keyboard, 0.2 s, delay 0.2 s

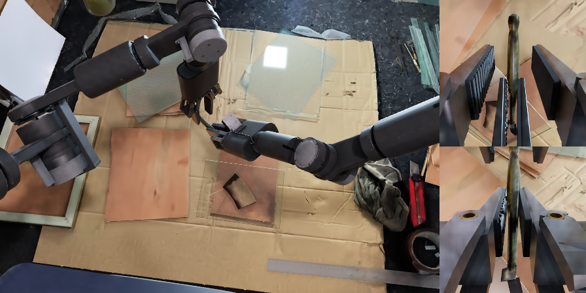R -12 857 460, -48 71 52, 73 0 68, 10. L -41 835 493, 0 100 0, 73 0 68, 31. Camera 975, 0 90 44, 100 0 0

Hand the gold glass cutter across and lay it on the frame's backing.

R> x10 L> f4
